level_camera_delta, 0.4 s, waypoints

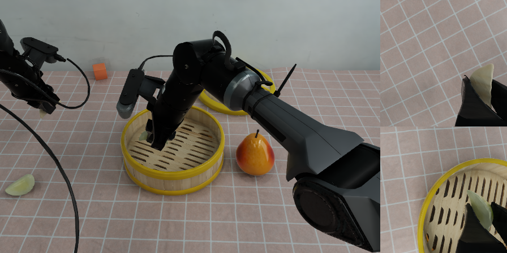R -72 439 458, -39 89 23, 19 -16 97, 26. L -321 441 551, 8 94 34, 86 11 -49, 24. Camera 532, 0 68 74, 100 1 0

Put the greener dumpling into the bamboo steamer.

R489540510500498501494 L500500500500500500495
